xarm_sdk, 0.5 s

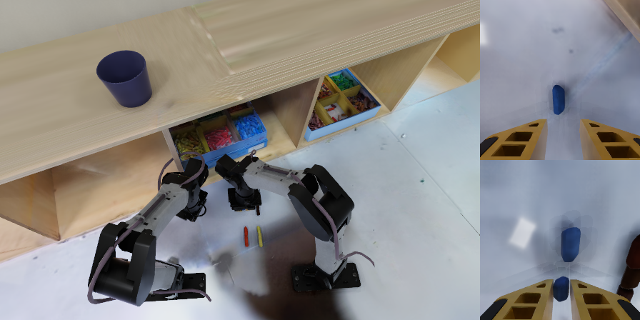R 232 1 21, -6 3 -100, 3 -100 -3, 10. L 225 166 46, 12 4 -99, 88 -47 9, 22. Camera -99 31 913, 50 -3 -86, -6 -100 0
right.set_servo_cartesian([231.8, 1.4, 21.2, -178.5, 3.1, 1.6])
right.set_gripper_position(93)
left.set_servo_cartesian([224.9, 166.2, 45.6, 175.0, -5.5, 62.6])
left.set_gripper_position(198)

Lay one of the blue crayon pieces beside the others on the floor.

right.set_servo_cartesian([229.3, -3.9, 17.1, -178.9, 3.9, 1.1])
right.set_gripper_position(0)
left.set_servo_cartesian([224.8, 166.6, 45.6, 175.1, -5.5, 62.5])
left.set_gripper_position(207)
